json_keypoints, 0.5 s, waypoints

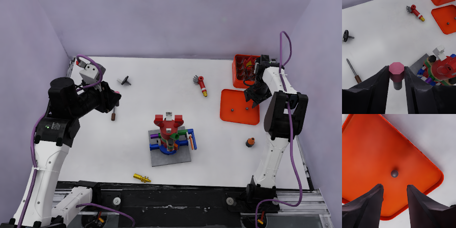R 434 -369 60, 13 -23 -96, -85 -52 1, 32. L 284 196 337, 78 -54 -31, -52 -84 16, 20. Camera -166 15 965, 51 0 -86, 0 -100 0
{"right": {"points": [418.4, -341.0, 175.9, 456.6, -355.3, 60.1, 412.1, -382.5, 60.5]}, "left": {"points": [190.1, 260.3, 374.4, 273.8, 179.0, 340.0, 294.2, 212.4, 333.8]}}

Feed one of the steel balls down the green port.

{"right": {"points": [418.9, -339.6, 175.9, 457.1, -352.5, 59.9, 412.3, -378.8, 59.7]}, "left": {"points": [190.7, 260.4, 375.1, 279.4, 187.3, 339.2, 289.7, 204.1, 336.0]}}
